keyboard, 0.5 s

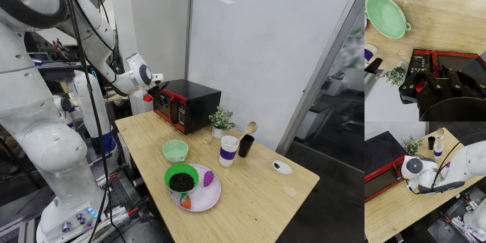R -119 363 830, 36 88 32, -68 1 73, 48. Camera 606, 0 51 86, 100 0 0

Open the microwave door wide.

-
